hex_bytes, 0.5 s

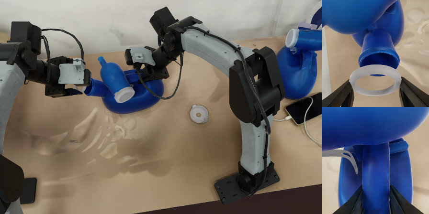R -49 684 421, -64 74 -18, -30 -2 96, 31. L -228 645 373, 44 86 26, 3 28 -96, 56. Camera 803, 2 91 42, 100 -3 0

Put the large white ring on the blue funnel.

7FC8057FD800800800FFF80280980380080080075A
